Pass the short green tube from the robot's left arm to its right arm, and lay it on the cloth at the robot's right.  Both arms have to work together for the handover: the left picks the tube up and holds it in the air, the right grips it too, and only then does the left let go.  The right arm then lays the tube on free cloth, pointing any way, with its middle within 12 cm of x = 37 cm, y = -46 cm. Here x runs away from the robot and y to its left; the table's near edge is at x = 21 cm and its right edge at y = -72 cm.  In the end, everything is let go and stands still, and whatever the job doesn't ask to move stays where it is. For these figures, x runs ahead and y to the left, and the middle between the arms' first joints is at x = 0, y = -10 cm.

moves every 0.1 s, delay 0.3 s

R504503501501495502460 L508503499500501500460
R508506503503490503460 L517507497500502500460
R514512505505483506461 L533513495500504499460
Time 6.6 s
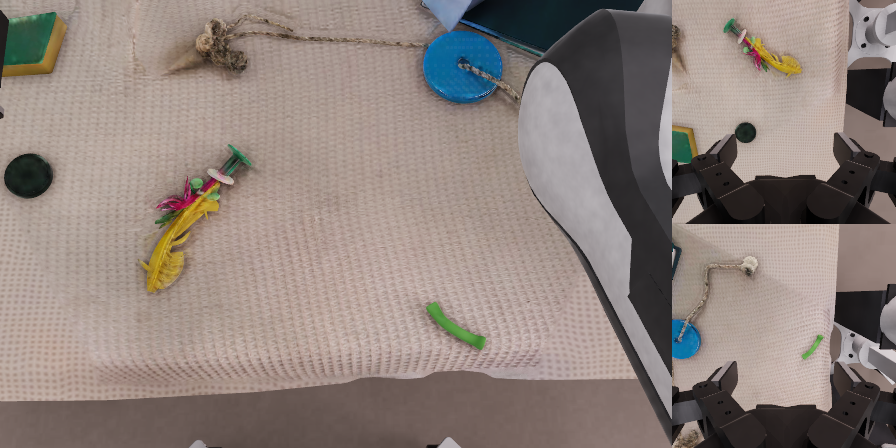C572 R553637307500600498498498400085e553551190 L428634307502600500502500400085e428552188

R516515506506478507471 L541516494500505499470
R519517507507473509481 L550520493500507499480
R520518508508469510491 L555523492500508500490
R518519507508468511500 L558526492499508499500
R516519507508468512500 L558525493499508499500
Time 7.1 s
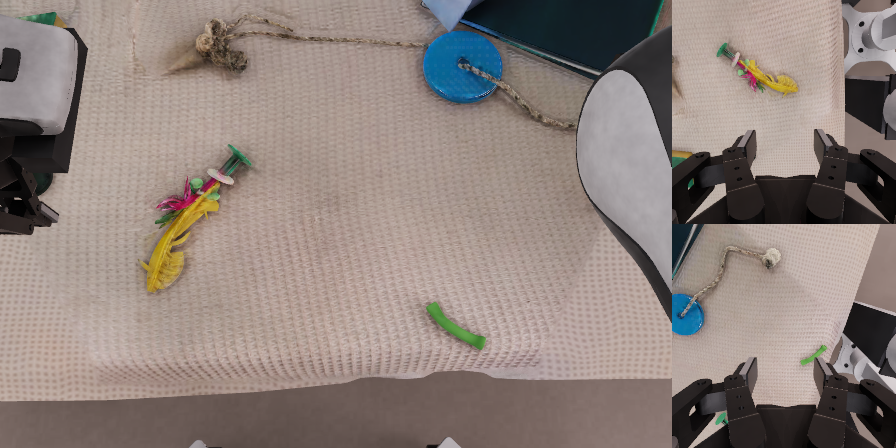C572 R560642309489599504532508406042e559551190 L445640305503600500493500400042e427551190

R512517506509468512500 L557525494500508499500
R511516507509468511500 L557525493500509499500
R508514505508468511500 L557526492499510499500
R506514505507468511500 L555526493499510499500
R504513503508468511500 L556527493499510499500
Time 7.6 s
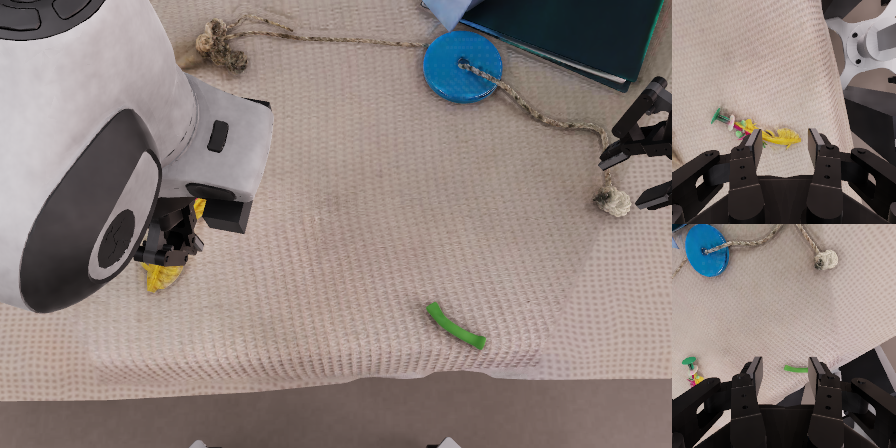C572 R567651311466594506576531443042e571550198 L475653300503600499476500403041e427547200

R502513503508468511500 L556528492499511498500
R499511501507472510500 L555530493499512498500
R499509502506476508500 L553532494499513498500
R498506501505481506500 L551534493499516499500
R499505500503486505500 L550536493500517499500
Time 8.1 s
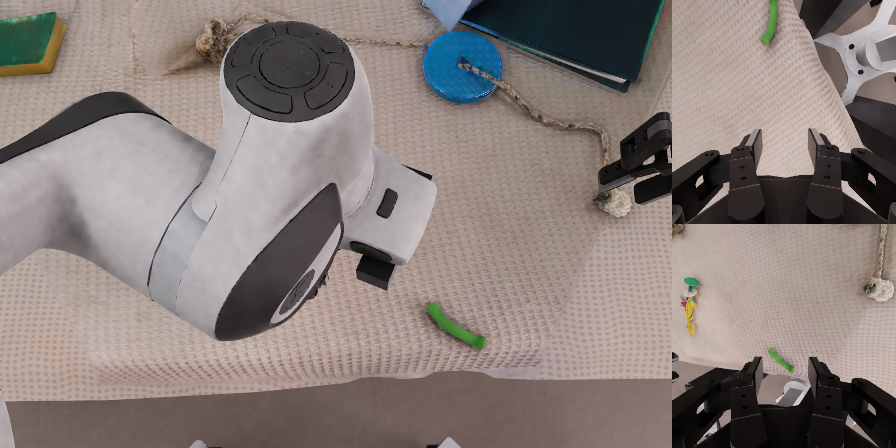C572 R568658312448585493586552498042e579548211 L504668296505600496456499410041e436544221

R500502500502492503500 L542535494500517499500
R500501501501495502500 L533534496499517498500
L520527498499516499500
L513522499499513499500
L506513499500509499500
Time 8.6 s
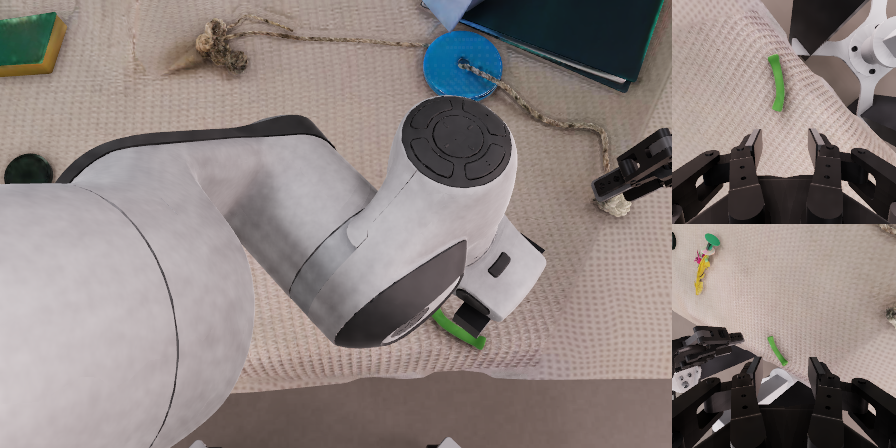C572 R567660312445582486579557521042e580548219 L527686292506600493430499429041e448548244

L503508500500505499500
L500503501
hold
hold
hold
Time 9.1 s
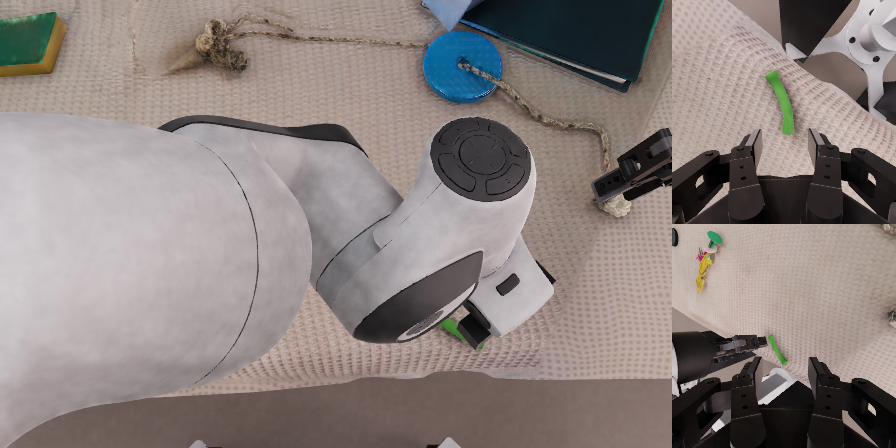C572 R568660312444582485579558521042e580548220 L530692291506599492420500440041e452552253

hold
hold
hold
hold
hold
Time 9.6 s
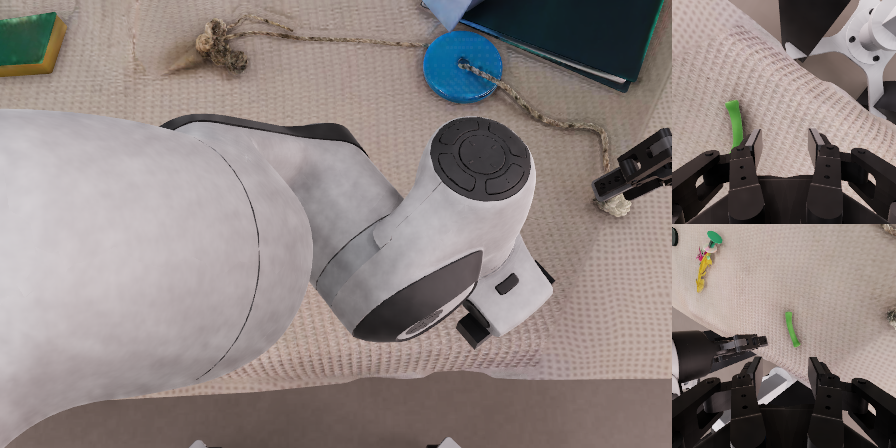C572 R568660312444582485579558521042e580548220 L530693292506599492420500440041e453552253

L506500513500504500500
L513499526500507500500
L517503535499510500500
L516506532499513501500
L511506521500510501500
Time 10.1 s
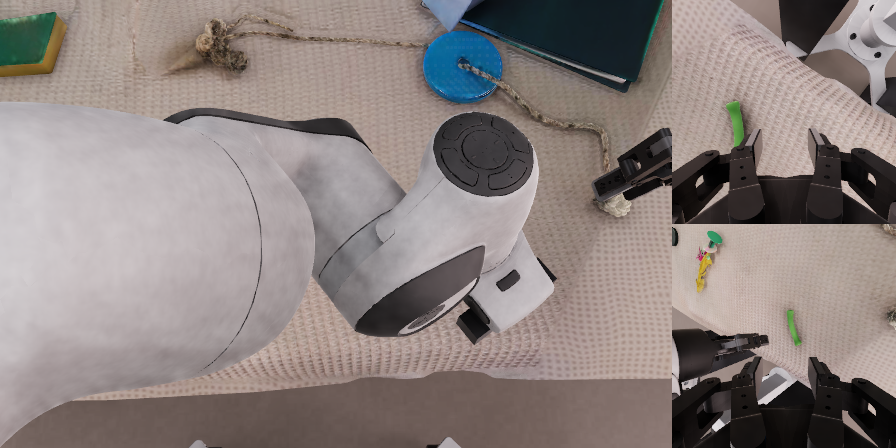C572 R568660312444582485579558521042e580548220 L532692296506599492417501444041e454554256

L508510512500506500500
L505514505500505500500
L504516503500504500500
L503513503
L501509500
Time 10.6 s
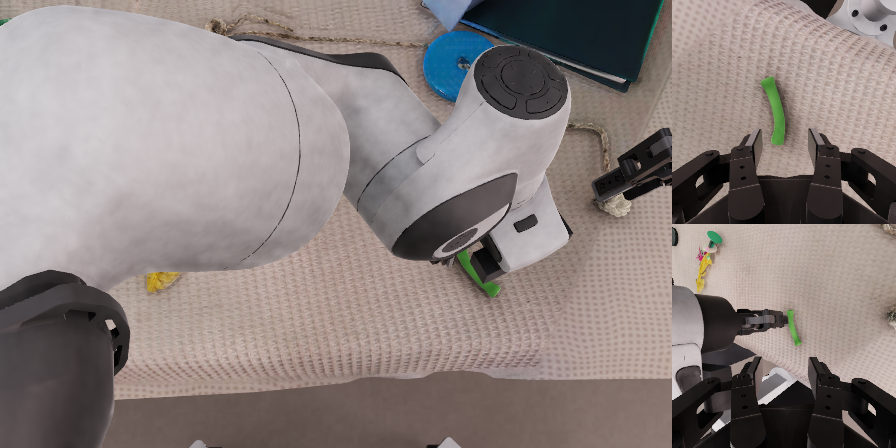C572 R568660312444582485579558521042e580548220 L537697307504599490409500458041e457560265

L500509499
L501509499
L501507500
L501505500
L501506499
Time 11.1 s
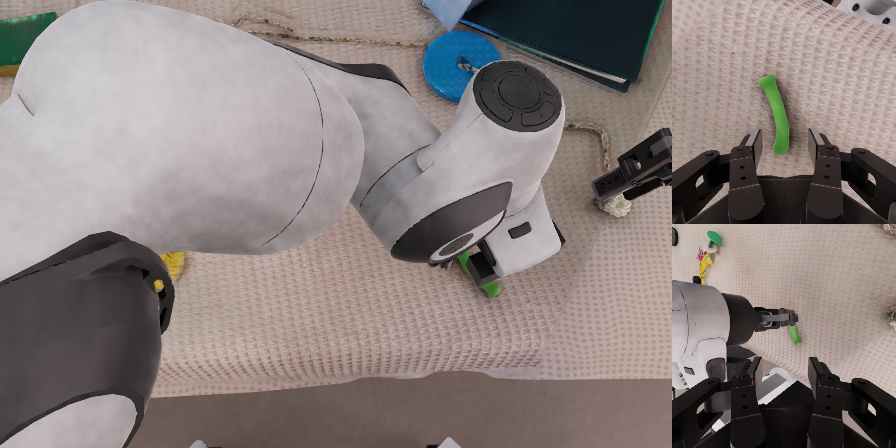C572 R568660312444582485579558521042e580548220 L538703307504599490408500460041e460564269

L501505499
L501503500500499500460
L501501500500499500460
L501500500500500500461
L501500499500500500472
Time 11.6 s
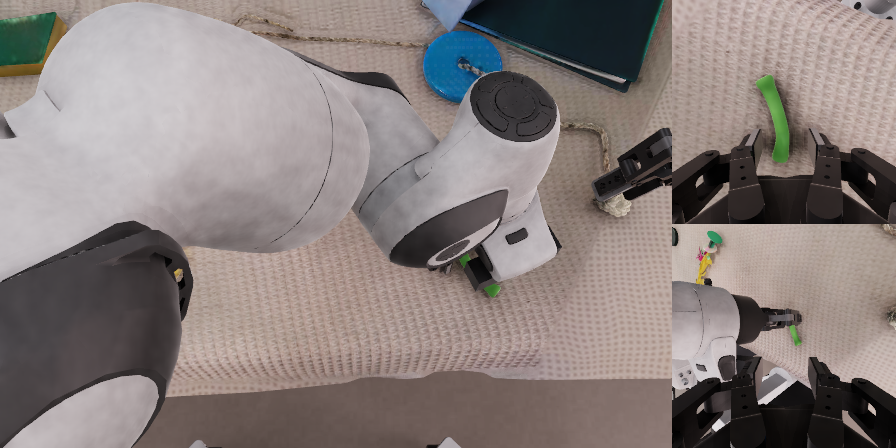C572 R568660312444582485579558521042e580548220 L538706307504599490409500459038e461565270

L500500499500500500482
L500501499500500500488
L500501499500500500488
L500492499500500500488
L501484500
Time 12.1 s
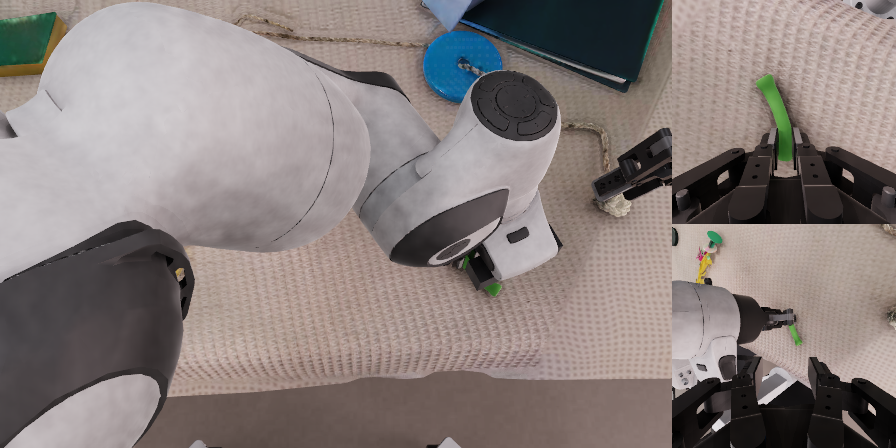C572 R568660312444582485579558521042e580548220 L539706307504599491409500459012e460564269

L504467502502502496490
L506457504503505492490
L511450508506508485490
L518450512508511481490
L524454515509512478490
L525460516508512479490
L523473515507510481490
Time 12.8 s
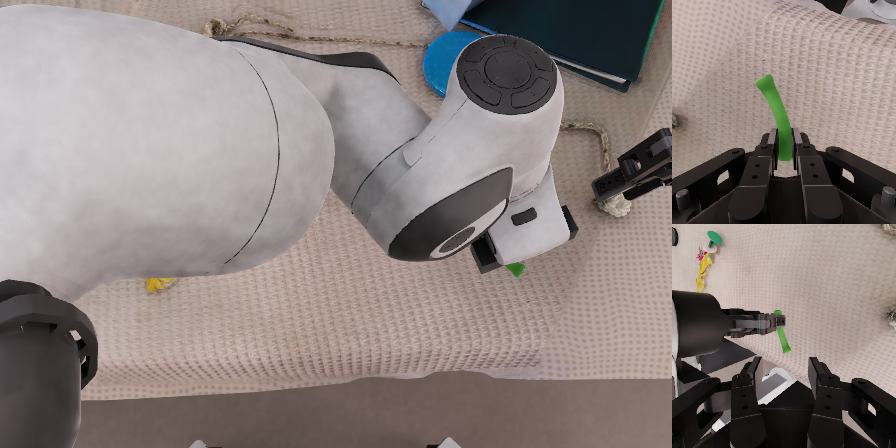C572 R568660312444582485579558521042e580548220 L545684312523597499407522471012e453557264

L520482513506509483490
L515492508505507487490
L510495506504505490490
L505497502502504494490
L505497501501502496490
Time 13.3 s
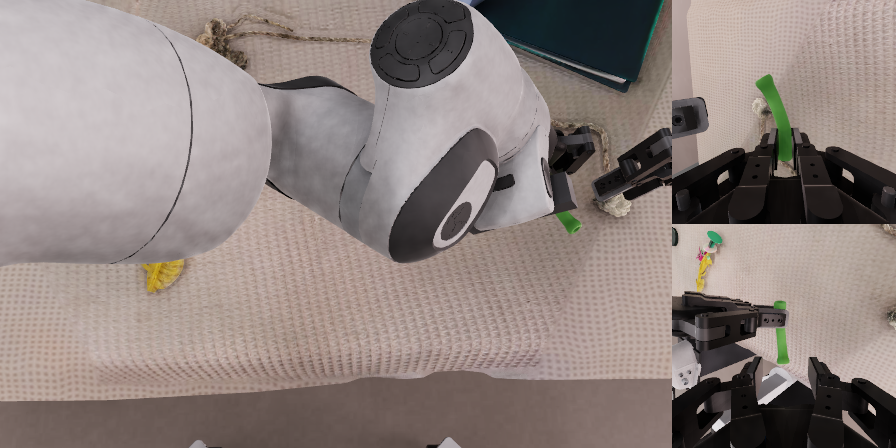C572 R568660312444582485579558521042e580548220 L556671319553585505415553492012e445556266

L501498501
L501498501
hold
hold
hold
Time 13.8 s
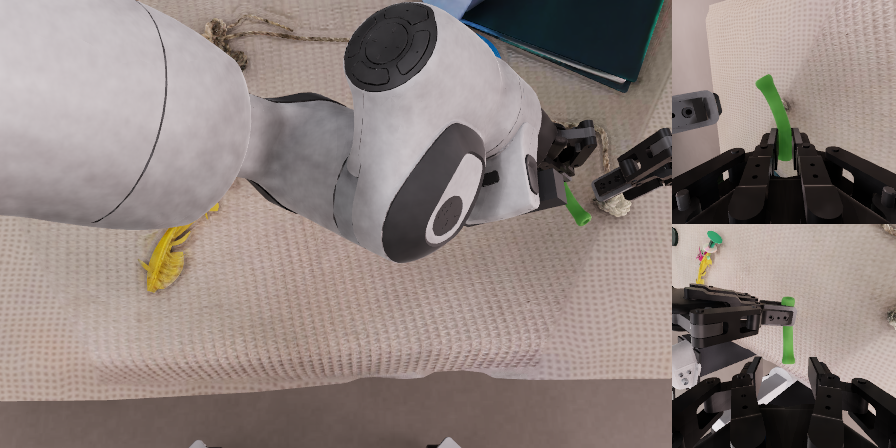C572 R568660312444582485579558521042e579547221 L558670320557582505418558496012e442559272

R496509500501498501500
R492516500501497501500
R491519501501498501500
R492514501
R495509499
R496508498
R495508499
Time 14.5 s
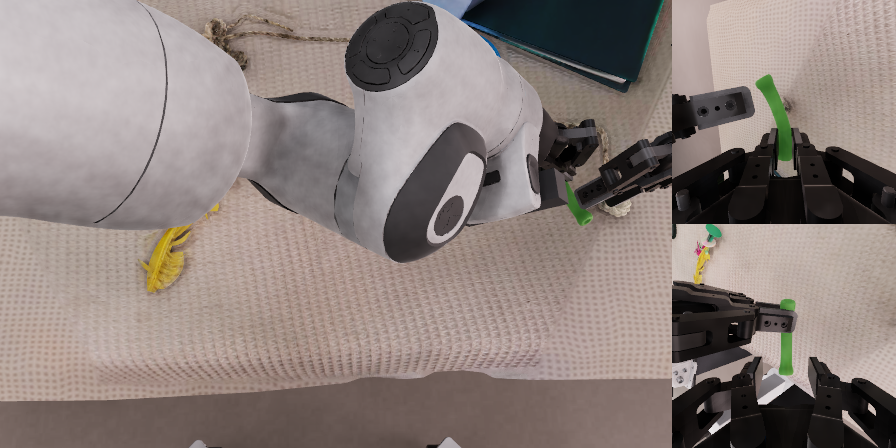C572 R564666312444581484577559525042e578547225 L558670320558582505418558496012e442559272

R495507500
R497505500
R497505500
R497505499
R497505499501500499460
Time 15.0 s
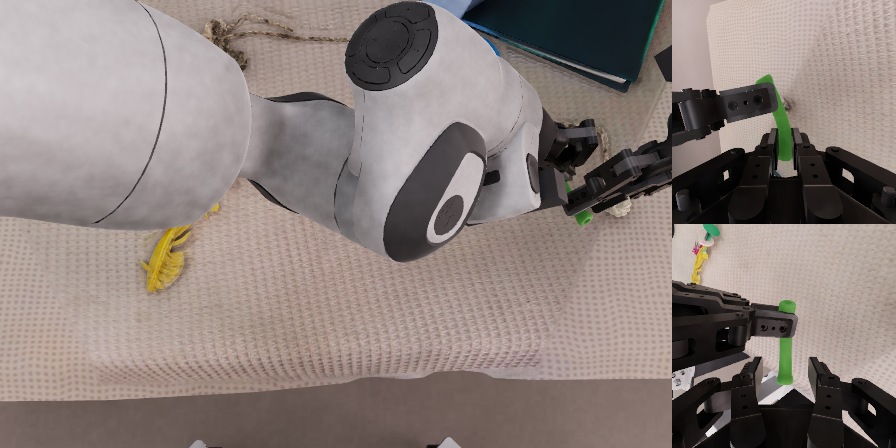C572 R562669311443581484577559525042e577547227 L558670320557582505418558496012e442559271

R498504500501500499460
R499501500500500500463
R499500499500500500472
R500500500500500500483
R499500500500500500491
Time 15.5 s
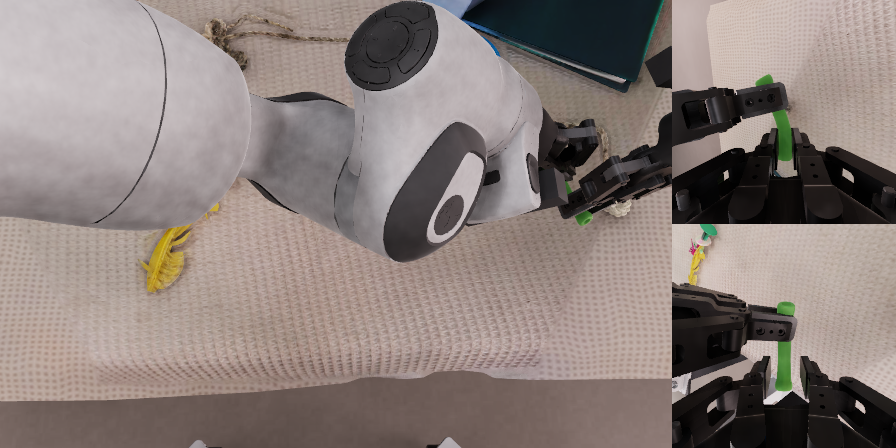C572 R561671311444581485577558525017e577547227 L558670320557582505418558496012e442559271

R500500500500500500491
R500500500500500500491
L500500499500500500534
L499500499500500500534
L499498499500500500533
L498496501500500500524
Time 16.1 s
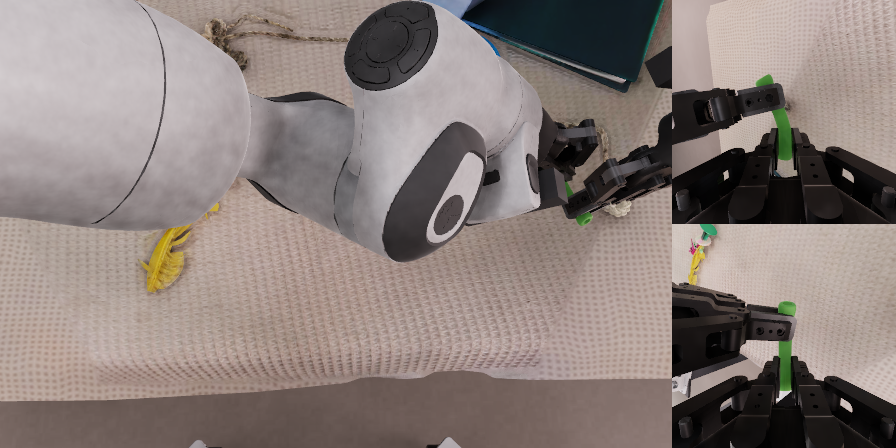C572 R561671311444581485577558525009e577547227 L558670320557582505418558496012e441559271

R503501497501503498491 L492489501500500500515
R505502495501506495491 L486484499500500500505
R510510490503511491491 L475476499
R513518488503514488491 L470473498
R514538487504516486491 L469475498
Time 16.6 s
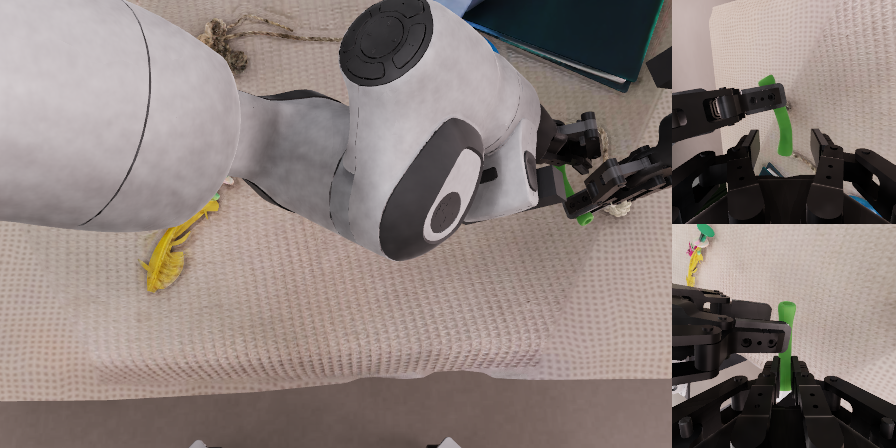C572 R563671310446583487580556522009e577547226 L555666320558581505419558496046e438557268

R512552488504517485491 L472480498
R508554492503511489491 L480487497
R504548496501505494491 L484490498
R503534504 L491494499
R504529504e500507544 L494496499
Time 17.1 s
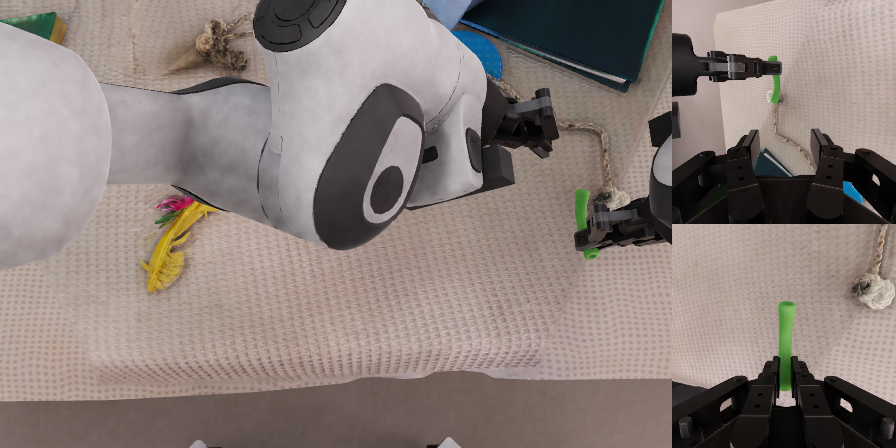C572 R569691304464593504593536501009e576547224 L541655319558582505419558496046e427550259

R503524501e521510524 L497499500
R504523499e535513515
R503519498e529511512
R501513499e518508509
R501504501
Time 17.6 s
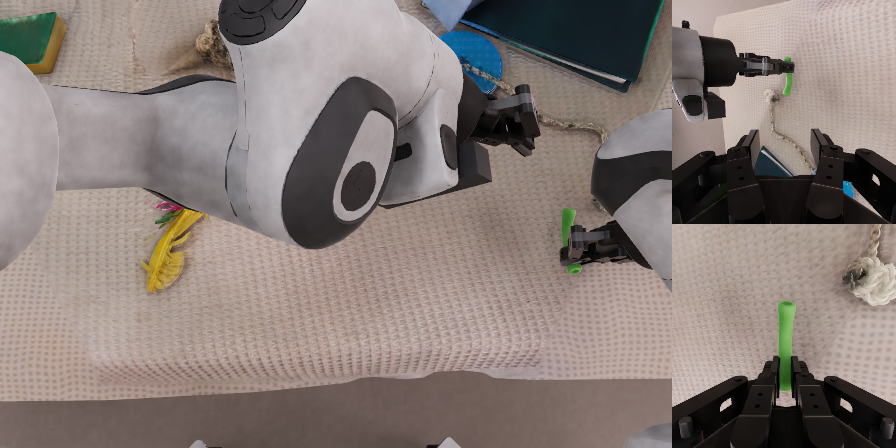C572 R569702305465594506594535500009e573547241 L539654319558582505419558496046e424549256

hold
hold
hold
hold
R499499499500500500525
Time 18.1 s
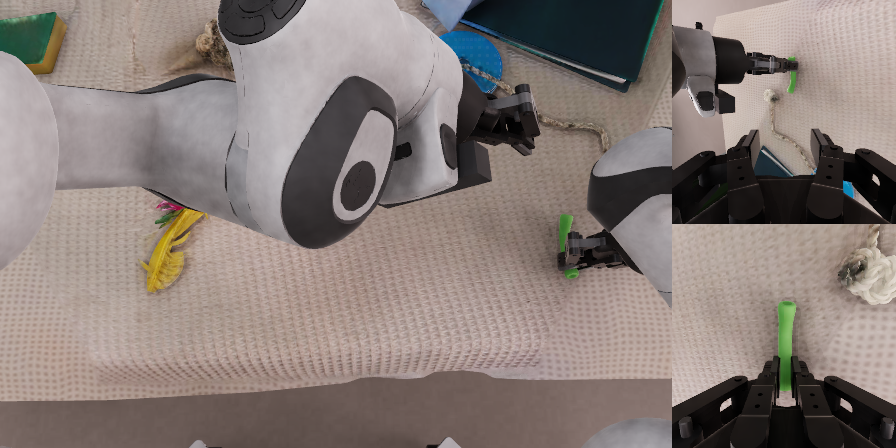C572 R570705305466594505594534500009e579550243 L539654319558582505418558497046e424549256

R499498499500500500525
R500493500500500500540
R501489500500500500535
R501475499500500500526
R500464499500500500517
R500453498499500500507e503494431
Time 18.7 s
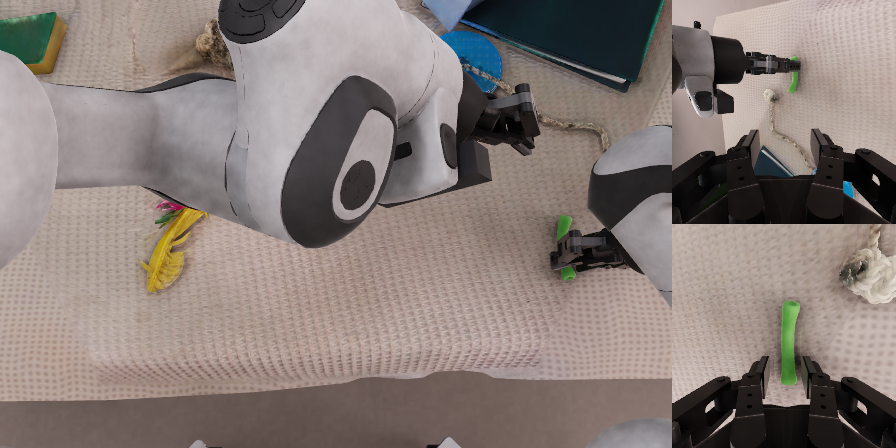C572 R570703305466594505594534500039e578549241 L539654319558582505418558496046e424549256

R502443496e511498413
R505440499e508501411
R509441498500501496500e499502417
R511457497500501495500e493502441
R509477496500501496500e492501467
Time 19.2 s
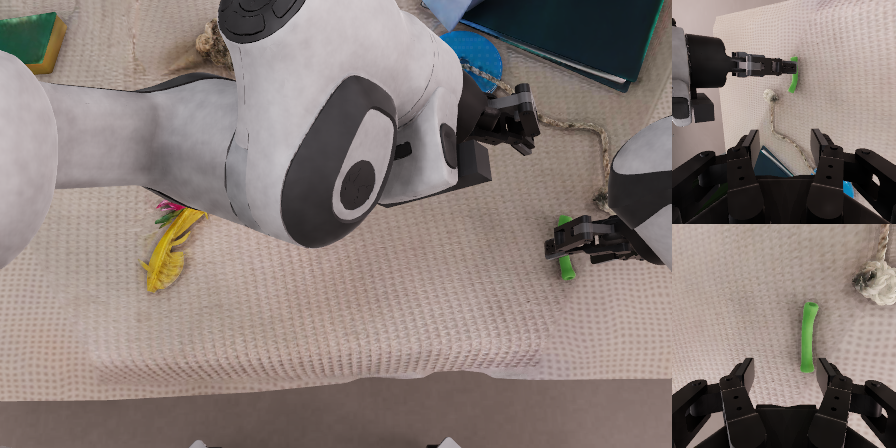C572 R567691306461592505592539501056e575547228 L539654319558582505418558496046e424549256

R501497496
R497505499
R499501502
hold
hold
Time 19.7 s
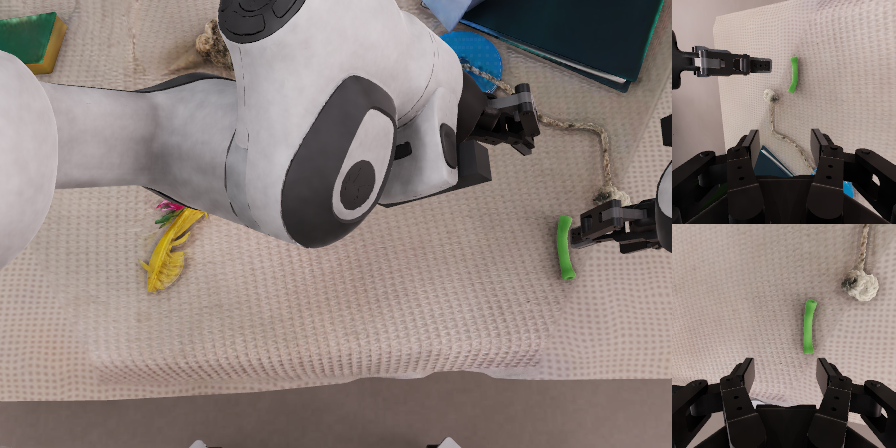C572 R570680305466594505594534500056e575547211 L539654319558582505418558496046e424549256

hold
hold
hold
hold
hold
hold
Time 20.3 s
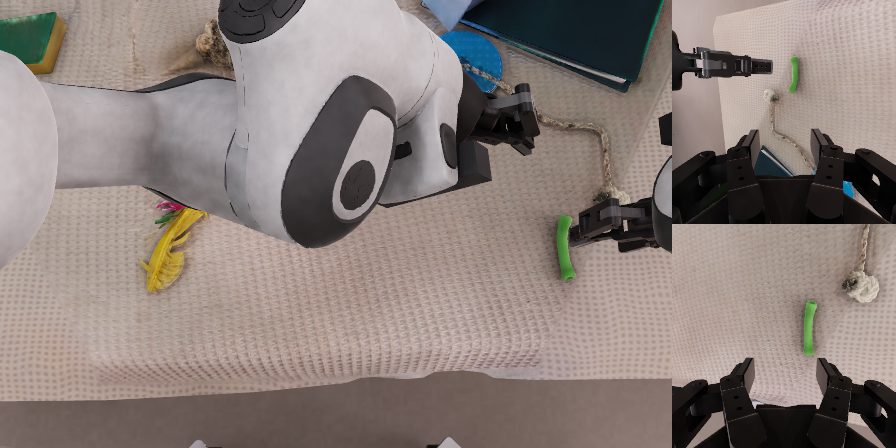C572 R570680305465594505594535500056e575547212 L539654319558582505418558496046e424549256

hold
hold
hold
hold
hold
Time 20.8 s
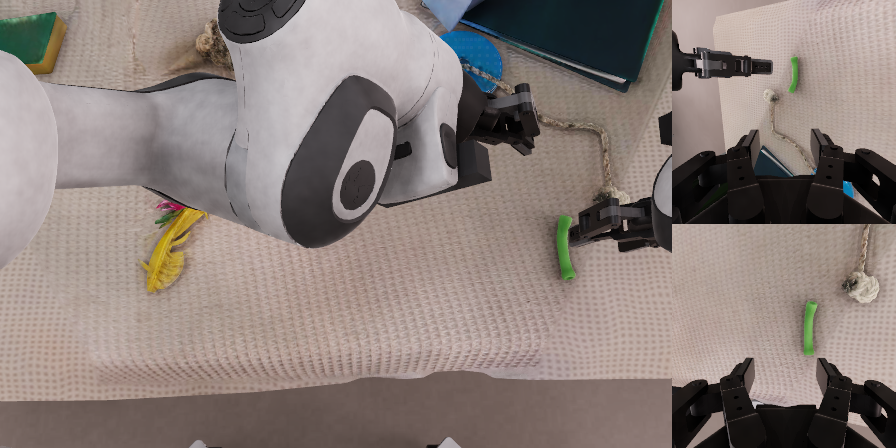C572 R570680305465594505594535500056e575547212 L539654319558582505418558496046e424549256

hold
hold
hold
hold
hold
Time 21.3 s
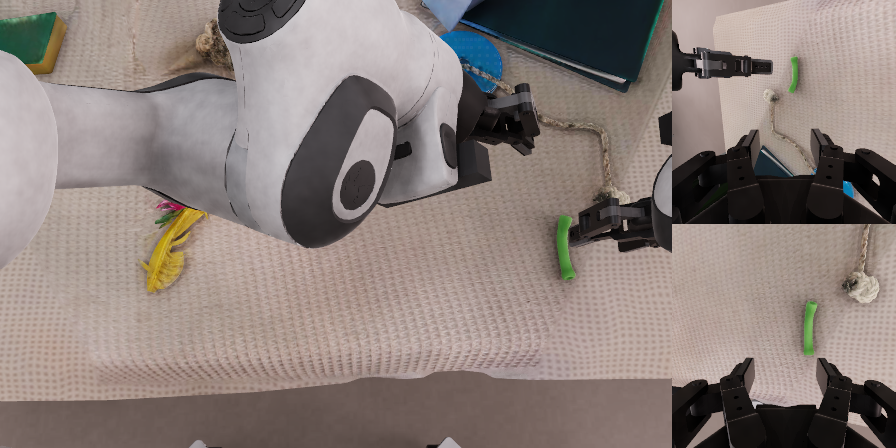C572 R570680305465594505594535500056e575547212 L539654319558582505418558496046e424549256

done
